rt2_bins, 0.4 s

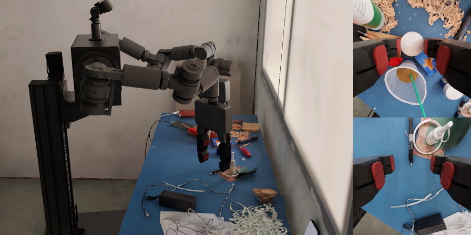R 480 -135 57, 5 3 -100, 57 -82 0, 106. L 584 276 62, 11 10 -99, 66 -75 0, 75. Camera 76 -1767 884, 13 93 -34, 99 -14 0

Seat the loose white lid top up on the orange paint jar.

0 128 128 128 128 128 128 0 128 128 146 118 143 129 153
